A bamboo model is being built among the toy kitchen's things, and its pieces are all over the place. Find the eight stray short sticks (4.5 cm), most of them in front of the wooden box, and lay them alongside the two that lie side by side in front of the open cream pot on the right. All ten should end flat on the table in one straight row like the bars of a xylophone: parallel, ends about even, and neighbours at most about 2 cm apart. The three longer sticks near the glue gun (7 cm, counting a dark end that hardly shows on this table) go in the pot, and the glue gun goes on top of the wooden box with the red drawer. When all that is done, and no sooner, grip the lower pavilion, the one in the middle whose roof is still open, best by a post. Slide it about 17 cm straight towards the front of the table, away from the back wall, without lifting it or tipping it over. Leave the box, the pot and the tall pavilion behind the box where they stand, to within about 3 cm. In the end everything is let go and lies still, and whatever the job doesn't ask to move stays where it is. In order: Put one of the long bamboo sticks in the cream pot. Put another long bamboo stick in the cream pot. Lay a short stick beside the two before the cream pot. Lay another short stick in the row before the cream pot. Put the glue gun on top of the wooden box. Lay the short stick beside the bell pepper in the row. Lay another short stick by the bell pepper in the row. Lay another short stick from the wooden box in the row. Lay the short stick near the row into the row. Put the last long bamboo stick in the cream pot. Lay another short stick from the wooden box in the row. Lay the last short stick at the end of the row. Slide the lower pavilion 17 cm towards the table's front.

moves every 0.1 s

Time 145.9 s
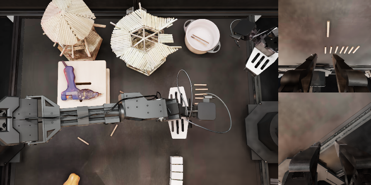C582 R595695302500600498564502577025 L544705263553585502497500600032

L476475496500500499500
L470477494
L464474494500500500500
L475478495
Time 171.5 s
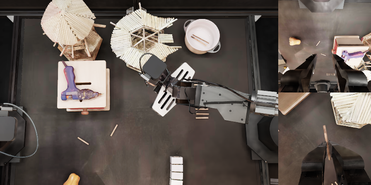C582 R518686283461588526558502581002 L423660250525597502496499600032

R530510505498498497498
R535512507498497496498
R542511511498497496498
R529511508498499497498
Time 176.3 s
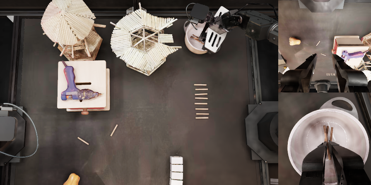C582 R559713331468594511539502592001 L423660250525597502496499600032

hold
hold
hold
R500500500500500500514
R500500500500500500508
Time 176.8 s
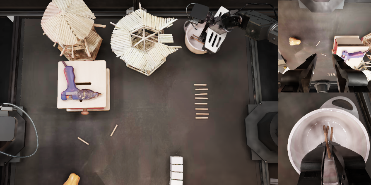C582 R559714331468594511539502592007 L423660250525597502496499600032

hold
hold
hold
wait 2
R500489500
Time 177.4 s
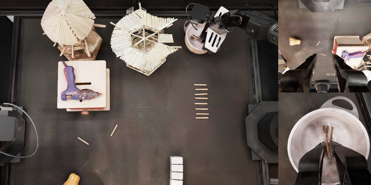C582 R559714331468594511539503592008 L423660250525597502496499600032

R500479500
R499458502
R497441505
R492448492503497501500
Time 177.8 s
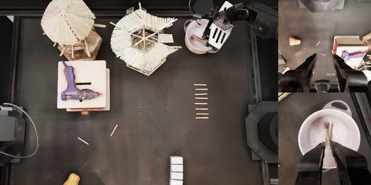C582 R560702330469595509540504592008 L423660250525597502496499600032

R488461479503494500500
R484472472502493500500
R482484464501490499518
R483493462500488498518
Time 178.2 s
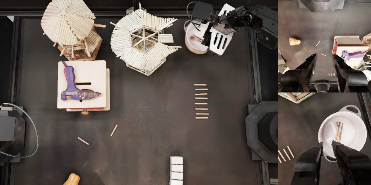C582 R556694321469595508533503594019 L423660250525597502496499600032

R482497459500486498511
R486497470500490499500
R487498470501489499500
R486500467501487498500
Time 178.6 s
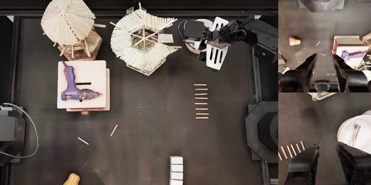C582 R552695309471596503520503598025 L423660250525597502496499600032

R483501461500485497500
R486500470500488498500
R486500470501488498500
R484502468501487498500
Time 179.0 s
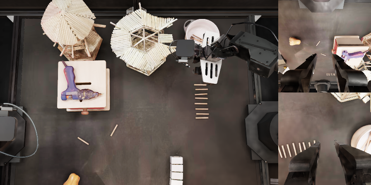C582 R547696298474597499506503600025 L423660250525597502496499600032

R480502461501485498500
R484501470500488499500
R483502472501488498500
R479503471501487498500
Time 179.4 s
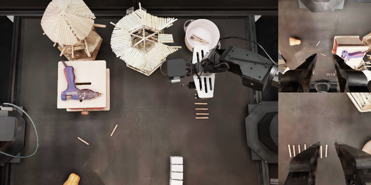C582 R543697288477597496492503600025 L423660250525597502496499600032

R473504465501485497500
R477501474501488499500
R476501477501488499500
R472501477501487498500
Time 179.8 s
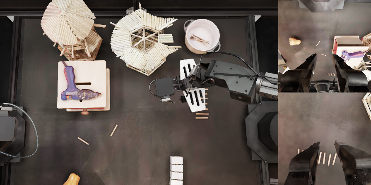C582 R536699278481598493478503598025 L423660250525597502496499600032

R466501471501485498500
R473500478501488499500
R471500480502488499500
R467500481502487499500
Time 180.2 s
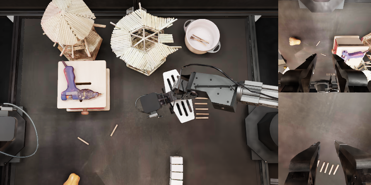C582 R527700271485598491465503594025 L423660250525597502496499600032

R461501475502484499500
R470500480501487500500
R469499483502487500500
R464499484502487499500
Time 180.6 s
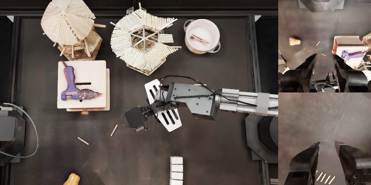C582 R517702265489599490453504588025 L423660250525597502496499600032

R458500481502485499500
R468499483502487500500
R468499485502486500500
R463499484502485500500
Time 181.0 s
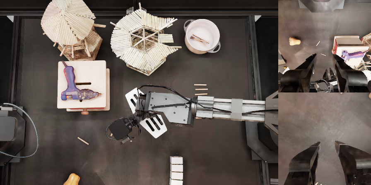C582 R506704260493599490440504580025 L423660250525597502496499600032

R460500482502484499500
R458500480503480499500
R459500481503477499500
R472498486503484500500
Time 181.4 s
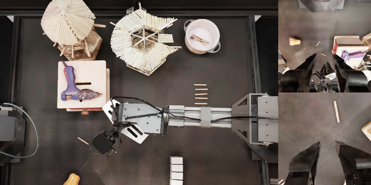C582 R494707255499600492425505566025 L423660250525597502496499600032

R476497488503484501500
R475497489503480501500
R481497490502484501500
R483497489503484501500
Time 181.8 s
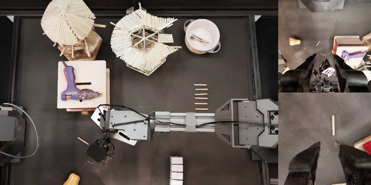C582 R488710252502600494414505551025 L423660250525597502496499600032

R483496490504481501500
R486495492503485501500
R488495491502488501500
R488495492502490502500
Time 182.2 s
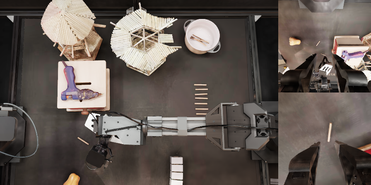C582 R484712251504600497407505538025 L423660250525597502496499600032

R488496492502490502500
R490494493501493502500
R492495494501495502500
R493496494501496502500
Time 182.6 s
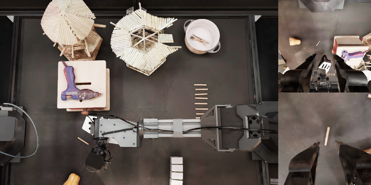C582 R483714251505600499406505533025 L423660250525597502496499600032

R492497494500496502500
R492497493500496502500
R493494493500497503500
R494492493500497503500
